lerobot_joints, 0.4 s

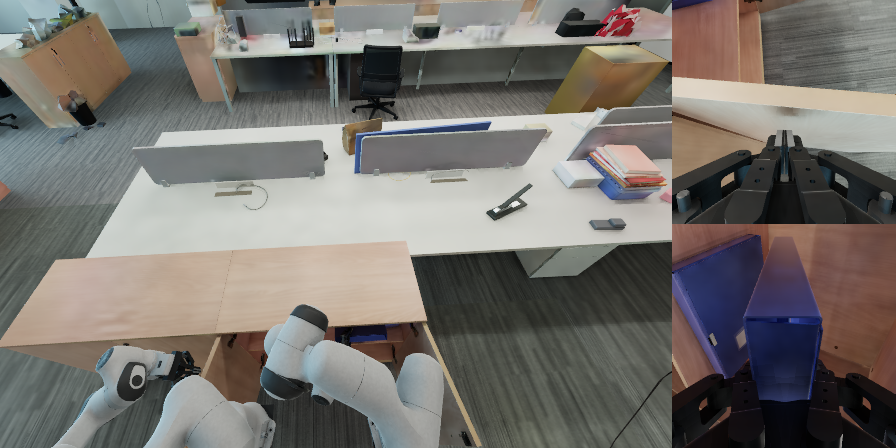R joints 67 61 -9 -136 -102 122 50, 328 -126 273, 81 -40 -44, 49 3 87, 35. L joints -39 -66 120 -143 65 122 73, 193 499 377, 3 -47 -88, -99 9 -8, 1. Camera -45 -65 1558, 62 -2 -78, -5 -100 -2
{"right_j1.pos": 67.3, "right_j2.pos": 61.2, "right_j3.pos": -9.1, "right_j4.pos": -135.5, "right_j5.pos": -101.8, "right_j6.pos": 122.2, "right_j7.pos": 50.4, "right_grip.pos": 41, "left_j1.pos": -39.0, "left_j2.pos": -66.5, "left_j3.pos": 120.3, "left_j4.pos": -142.7, "left_j5.pos": 65.2, "left_j6.pos": 122.4, "left_j7.pos": 72.6, "left_grip.pos": 2}

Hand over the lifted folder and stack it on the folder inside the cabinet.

{"right_j1.pos": 65.3, "right_j2.pos": 77.3, "right_j3.pos": -11.1, "right_j4.pos": -123.5, "right_j5.pos": -104.3, "right_j6.pos": 118.5, "right_j7.pos": 59.0, "right_grip.pos": 0, "left_j1.pos": -39.3, "left_j2.pos": -64.4, "left_j3.pos": 121.3, "left_j4.pos": -143.3, "left_j5.pos": 68.9, "left_j6.pos": 124.6, "left_j7.pos": 67.4, "left_grip.pos": 0}
